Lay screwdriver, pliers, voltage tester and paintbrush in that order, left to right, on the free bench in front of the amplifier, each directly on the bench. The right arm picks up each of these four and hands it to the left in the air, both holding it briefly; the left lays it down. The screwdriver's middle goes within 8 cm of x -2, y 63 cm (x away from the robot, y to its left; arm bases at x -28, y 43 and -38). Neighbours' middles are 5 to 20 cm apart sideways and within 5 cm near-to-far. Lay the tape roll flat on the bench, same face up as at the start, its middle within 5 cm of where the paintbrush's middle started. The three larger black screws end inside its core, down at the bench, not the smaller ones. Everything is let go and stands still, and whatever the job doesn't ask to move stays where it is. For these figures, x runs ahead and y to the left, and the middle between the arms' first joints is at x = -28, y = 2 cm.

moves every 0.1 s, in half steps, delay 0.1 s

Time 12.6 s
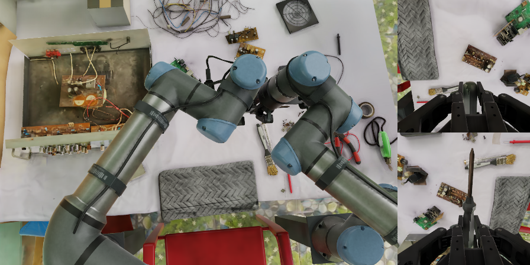C578 R537744322476597498508500400021 L523745321500600500492500600025

R498468500500500500540
R502442500498500500540
R500450500500500500540
R502482500500500500531
R502504498500500498519
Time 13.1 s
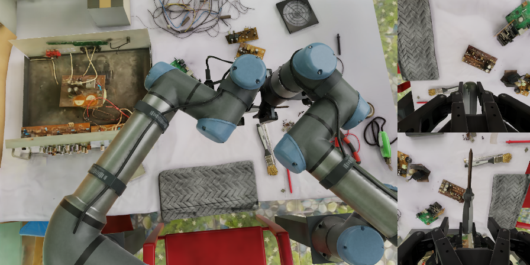C578 R537736322475597498508500400075 L523745321500600500492500600025

R502504500500500498506
R502504500
R502504500
R502504498
hold
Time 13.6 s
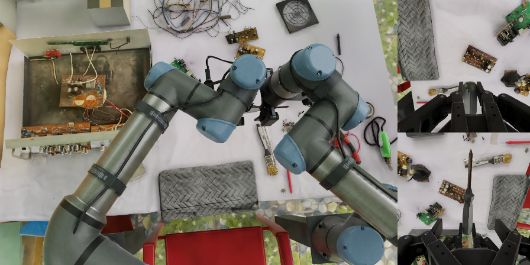C578 R537736322476597498508500400087 L523745321500600500492500600025

hold
L494498503
L474498513500496500490
L442496530500490500490
L409496545500484500490
L377494555500480500490
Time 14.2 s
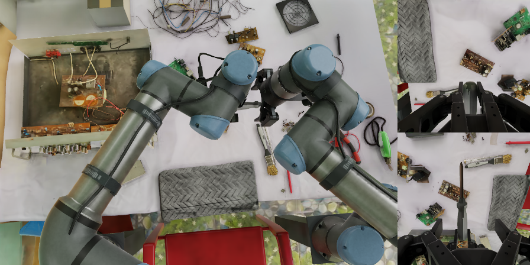C578 R537736322476597498508500400087 L516745324500600500488500599025

L347492560500476500490
L321492559500472500490
L297492553500470500490
L276494541500466500490
L260496525500462500490
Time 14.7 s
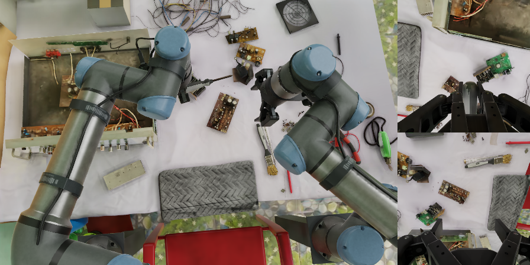C578 R537736322476597498508500400087 L477743337500600499468500595025

L250500504500460500490
L245502481502458500490
L245504457502456500490
L250506433500454500490
L262512410500454500490
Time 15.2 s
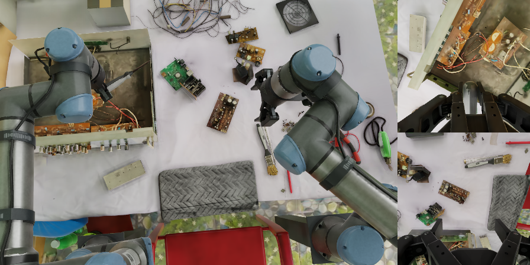C578 R537736322476597498508500400087 L419743334500600500438500579025

L277516388500454500490
L297520370500454500490
L318520358500454500490
L343524349500454500490
L368528345500456500490
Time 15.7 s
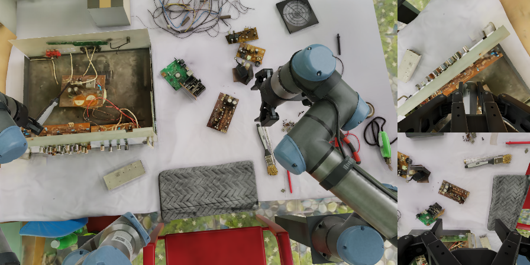C578 R537736322476597498508500400087 L371748306500600500414500550025

L390530343500458500490
L412532348500458500490
L431532354500460502490
L450532366500462500490
L463530377500468500490
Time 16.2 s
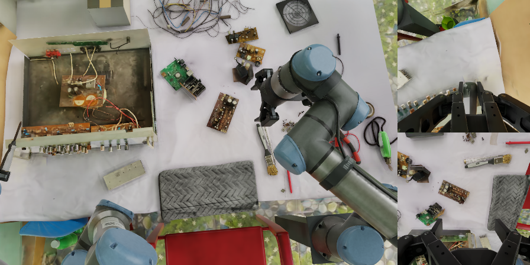C578 R537736322476597498508500400087 L349755270500600500402500519025

L473530393500470500490
L484528408500474500490
L490524423500476500490
L494520439500482500490
L498516458500488500490
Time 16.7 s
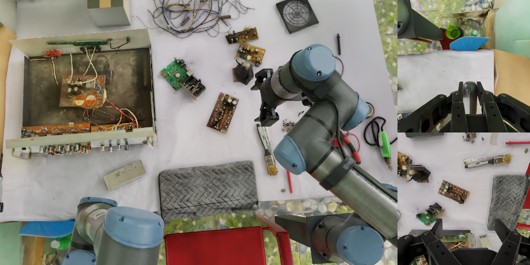C578 R537736322476597498508500400087 L344761248500600500400500497025

L499510474500492500490
L499504488
hold
hold
hold
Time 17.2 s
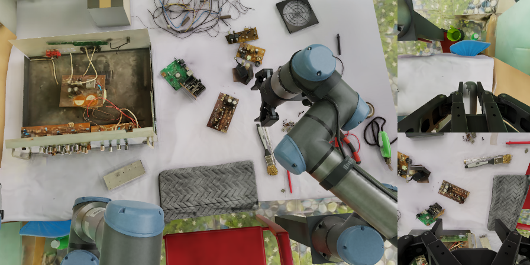C578 R537736322476597498508500400087 L344763243500600500400500492025

hold
L496510502
L490538501
L484578502
L486610501
L492626501
L504626500
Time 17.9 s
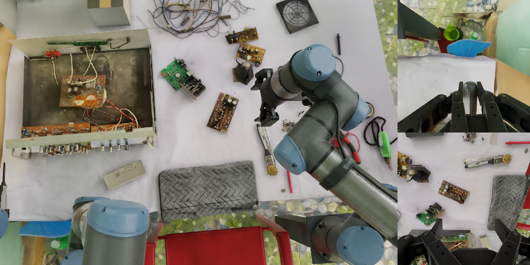C578 R537736322476597498508500400087 L341777243500600500400500491025

L512616499
L518592500
L514558499
L508524501
L502506500
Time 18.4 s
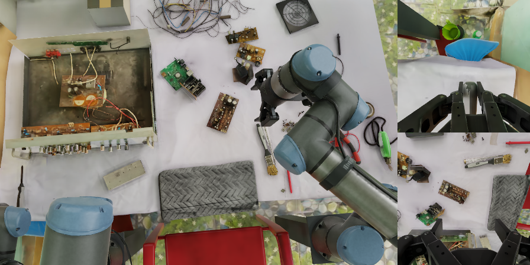C578 R537736322476597498508500400087 L344798243500600500400500491025

hold
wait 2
R514510503498506500500
R551536513496520496500
R608574522495538491500
R665610522493556487500
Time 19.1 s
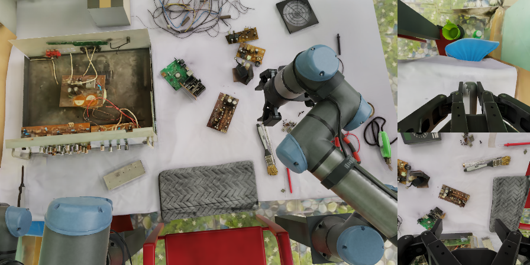C578 R543740323478597498501499400087 L344799243500600500400500492025

R709636506492572485500
R737652483490584483500
R751658450488590483500
R748656418488590483500
R729648392490586483500
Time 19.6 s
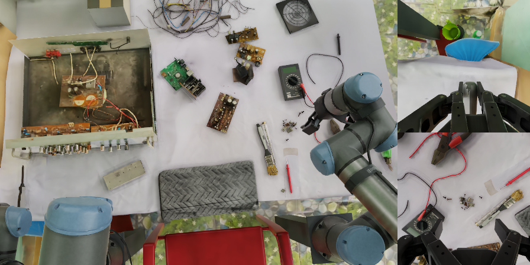C578 R593773319491600500443495418087 L344799243500600500400500492025

R700632377492578483500
R660610376492568485500
R616582394493552489500
R570550429497534494500
R529520469498514498500
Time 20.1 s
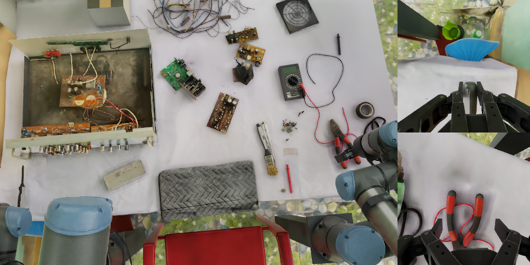C578 R632799293501600495408499460087 L344799243500600500400500492025

R507504493
hold
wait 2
R500504500 L500504500
R500508500 L500508500
R500512500 L500510500
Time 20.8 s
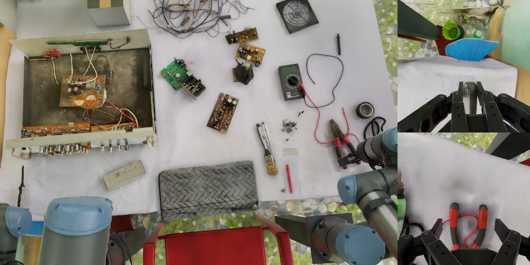C578 R634801291502600495407500464087 L344799243500600500400500492025

R500512500 L500510500
R500510500 L500508500
R500510500 L500508500
R500508500 L500506500
R500508500 L500506500
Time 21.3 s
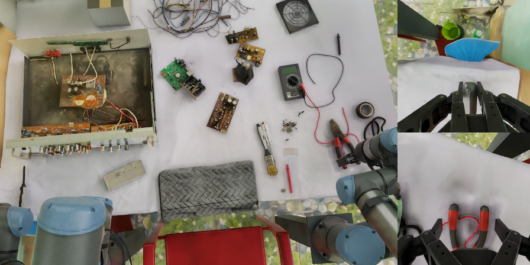C578 R634803291502600495407500464087 L344801243500600500400500492025

R500506500 L500506500
R498506500 L500506500
R498506500 L500504500
R500506500 L500504500
R500506500 L500504500
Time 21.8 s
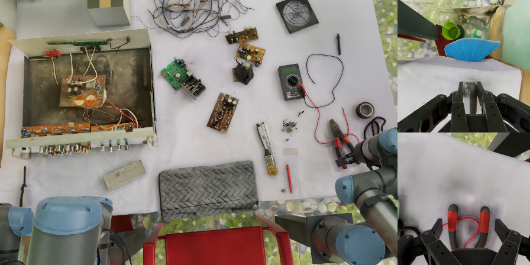C578 R634805291502600495407500464087 L344802243500600500400500492025

R500506500 L500506500
R500506500 L500504500
R500506500 L500504500
R500506500 L500504500
R500506500 L500506500
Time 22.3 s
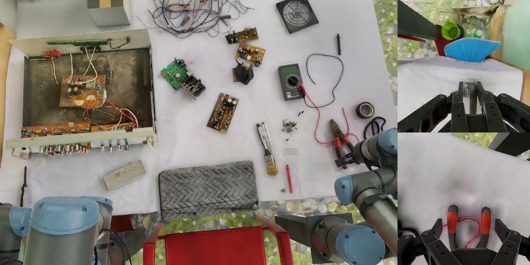C578 R634806291502600495407500464087 L344803243500600500400500492025

R500506500 L500504500
hold
hold
hold
hold
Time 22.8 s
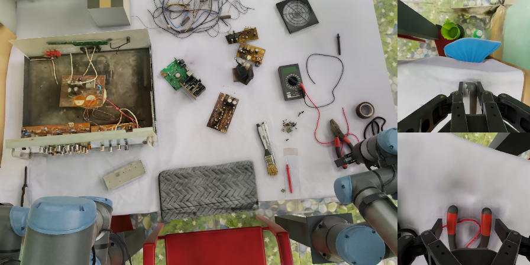C578 R634807291502600495407500464087 L344804243500600500400500492025

R500500500500500500460 L500500500500500500524
R500500500500500500460 L500500500500500500524
R500498500500500500460 L500500500500500500524
R500498500500500500460 L500502500500500500516
R500498500500500500460
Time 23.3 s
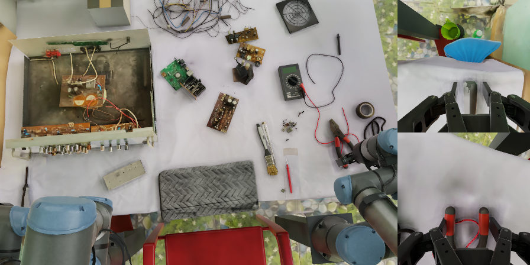C578 R634807291502600495407500464072 L344804243500600500400500492047

R500498502500500500460
hold
hold
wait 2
R500482500 L500482500
R500464500 L500462500
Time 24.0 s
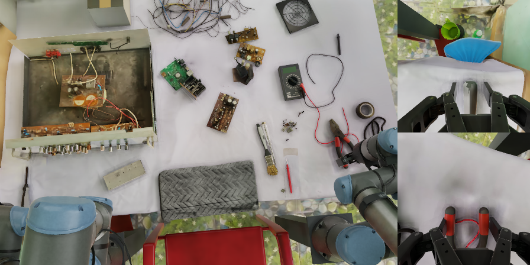C578 R634806291502600494407500464072 L344804243501600500400501492048

R481444504502494500490 L519438512500508502500
R463438508502490500490 L542432523500514502500
R438432516502482500490 L570428540500524502500
R428432518500478500490 L584428545500528500500
R419432522500474500490 L593426552500532500500
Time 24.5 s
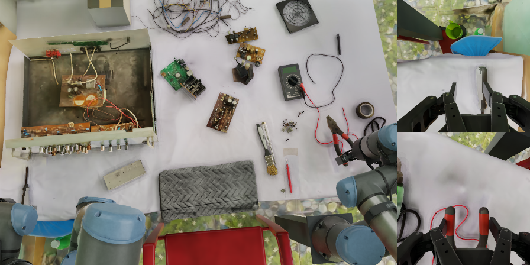C578 R626793293502600495410500457072 L353791248500600500400501502048

R419434520500476502490 L595426552500532500500
R419434520502476502490 L595426552500532502500
R419434520502476502490 L595426550502530502500
R419432520502474500490 L595426550502530502500
R419432520500476500490 L597426553500530500500
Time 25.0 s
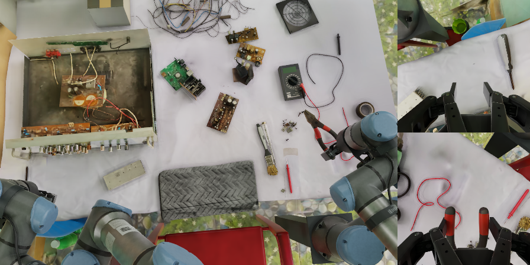C578 R608778297502600496420499440072 L375774260500600500404500527048

R419432520500476500490 L597428553500532500500
R419434520500476502490 L595428550500532500500
R419434520500474502490 L595428550500532500500
R419434520500474502490 L595428552500530500500
R417434519500474500490 L597428553500530500500
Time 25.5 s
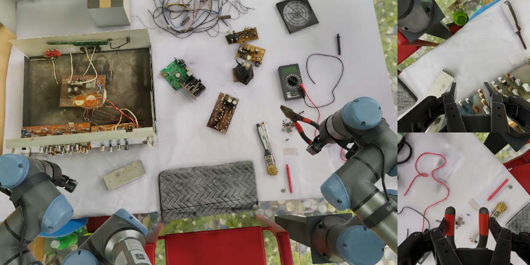C578 R589762302502600497434499425072 L398758272500600500413500550048

R418434517500476500490 L597428551500530500500
R420434518502476500490 L597428551500532500500
R419434520502476500490 L595428552500530500500
R419434520500474500490 L597428553500530500500
R419434520500474500490 L597428551500530500500
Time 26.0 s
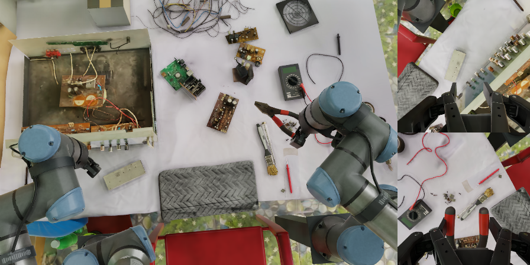C578 R571747306502600498450499413072 L420741284500600500428500570048

R419434520500476502490 L597430551500532500500
R419434520500476502490 L597430551500532500500
R419434520500476502490 L597428553500532500500
R420434518500474500490 L597428551500530500500
R420434518500474500490 L597428551500530500500
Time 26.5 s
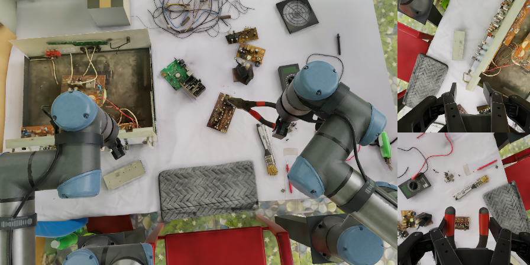C578 R552731311501600499468499405072 L442725296500600500448500585048

R419434520500474500490 L597430551500530500500
R419434520502476502490 L599428553500532500500
R418436517502476502490 L597430551500532500500
R418434517500476500490 L599428551500532500500
R417434519500474500490 L597430551500530500500
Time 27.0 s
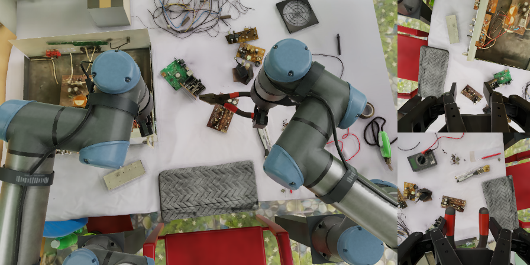C578 R534716315500600500487500401072 L464708307500600500471500596048

R419434520500474500490 L599428553500530500500
R419436520500476500490 L597430551500532500500
R434448515500480500490 L571442536500524500500
R448460513500484500490 L544456523500514500500
R475482505500492500490 L515478508
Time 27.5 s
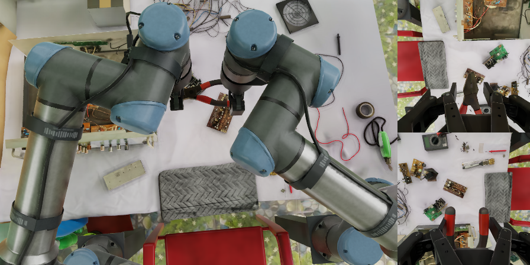C578 R517701320500600500506500400072 L484693318500600500492500600048

R488492503 L508492503
hold
hold
hold
hold
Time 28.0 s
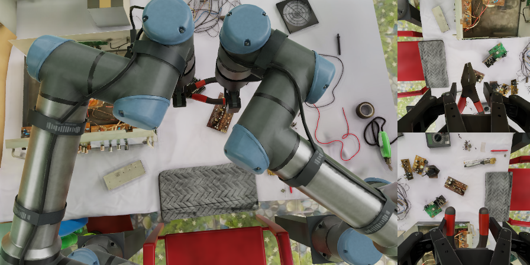C578 R515700320500600500508500400072 L485691319500600500493500600048

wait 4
R500480500
R500460500
R500454500
R500466500
R500484500
R500494502
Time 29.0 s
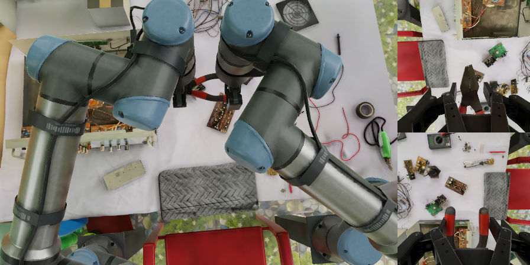C578 R514692320500600500508500400072 L486691319500600500493500600048

hold
hold
L500500500500500500460
L500500500500500500460
L500500500500500500460
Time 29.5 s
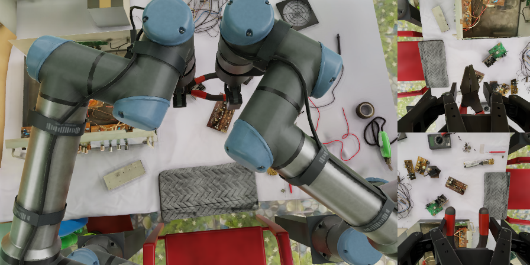C578 R514692321500600500508500400072 L486691319500600500494500600040

L500500502500500500469
L498500502500500500470
L498500502500500500470
hold
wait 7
R498498498500500500516
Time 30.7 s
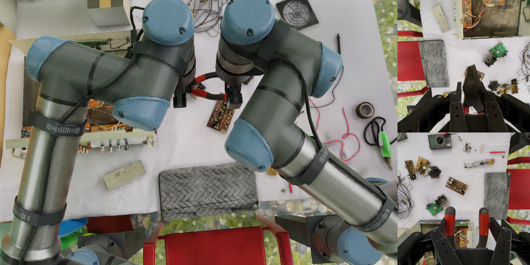C578 R515692321500600500508500400072 L486691318500600499494501600031

R498496498500500500516
R498468498500500500516
R500440498500500500511
R500450500
R500482500
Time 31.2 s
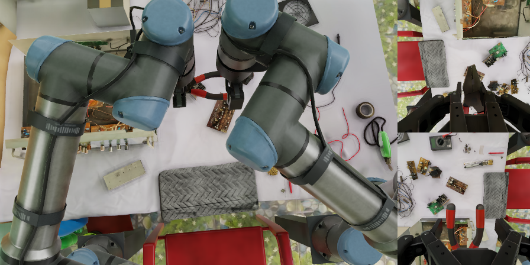C578 R514685320500600500508500400088 L485691318500600500494500600031

hold
hold
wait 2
L494502503
L471508511500494500490
L436516519500486500490
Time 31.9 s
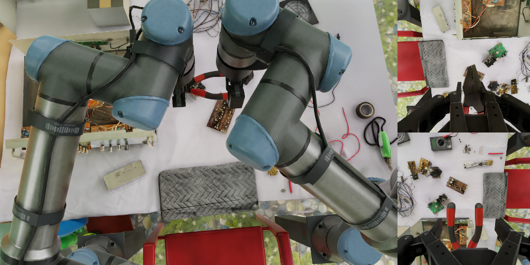C578 R514684321500600500508500400088 L485692319500600500493500600031

L399522523500478500490
L369528524502470500490
L341536521502464500490
L316546511500460500490
L299554495500456500490
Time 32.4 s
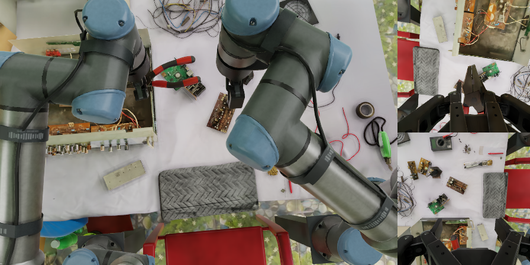C578 R514684320500600500508500400088 L457698324500600500472500596031

L289564476500452500490
L286572453500446500490
L286580431500444500490
L296588410500442500490
L312594392500444500490
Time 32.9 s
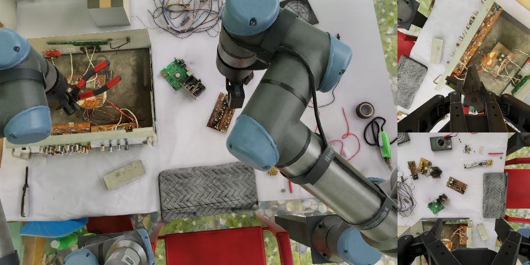C578 R514684320500600500508500400088 L408715315500600500436500577031

L332600376500442500490
L356604364500444500490
L378606360500444502490
L402608359500446500490
L426606365500448500490
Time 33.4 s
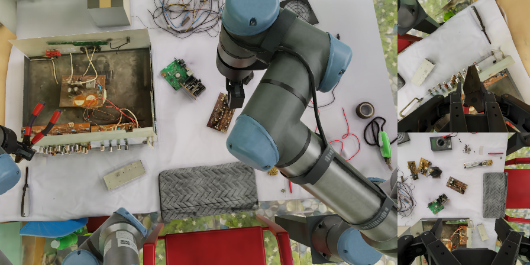C578 R514684320500600500508500400088 L373739286500600499409500541031

L447602374502452500490
L464594388500456502490
L476586401500460500490
L487574418500466500490
L493562435502474500490
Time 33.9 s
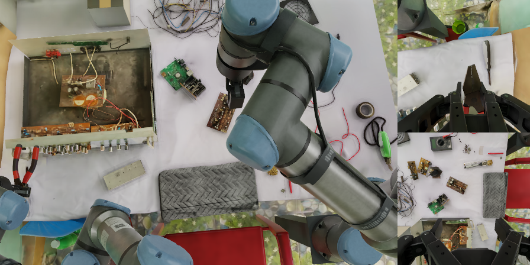C578 R514684320500600500508500400088 L362761259500600499400500506031

L499546454500480500490
L501528474500488500490
L501512490
hold
hold
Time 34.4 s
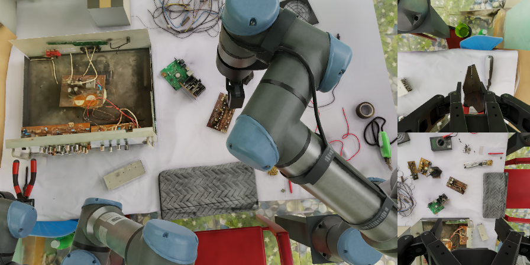C578 R514684320500600500508500400088 L362769251500600500400500494031

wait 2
L496514502
L488552503
L483600504
L492634501
L504638498
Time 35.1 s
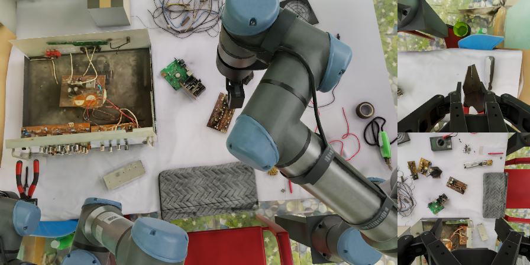C578 R514684320500600500508500400088 L360780251500600500400500494031

L517618496
L516578498
L510534499
L502508500
hold
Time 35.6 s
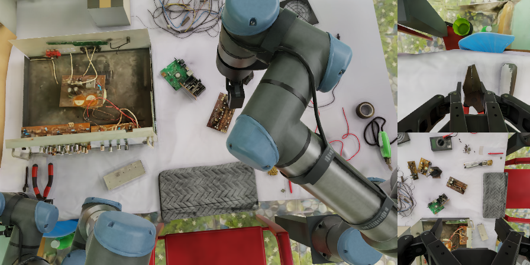C578 R514684320500600500508500400088 L362800251500600500400500494031

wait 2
R500502500500498500500
R498510504500494500500
R495524510500488500500
R494538515500484500500
R494550521500478500500
R493562523500472500500
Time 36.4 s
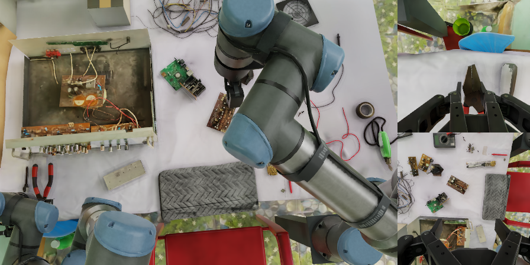C578 R513689322500600500516500401088 L362800251500600500400500494031

R495576528500468500500
R497588528500464500500
R501596528500460500500
R507604527500456500500
R513614526500454500500
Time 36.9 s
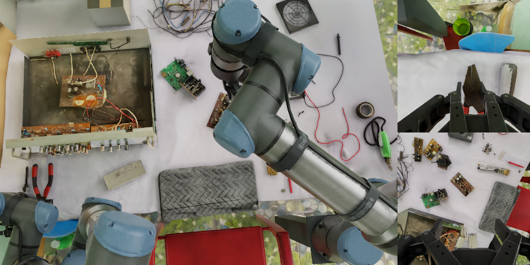C578 R513708328500600500543500410088 L362800251500600500400500494031

R520622524500452500500
R526626521500450500500
R535628516500448500500
R543632511500448500500
R550632505500446500500
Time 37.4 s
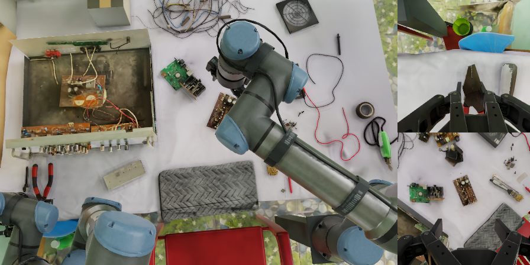C578 R518737333500600500574500433088 L362800251500600500400500494031

R557630498500448500500
R561628492500448500500
R566624487500450500500
R568618481500450500500
R571608475500452500500
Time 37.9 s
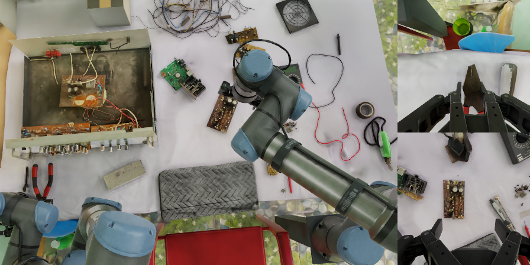C578 R532767332500600500595500469088 L362800251500600500400500494031

R571600473498454500500
R569592471498456500500
R566582469500460500500
R562572468500464500500
R557560472500470500500
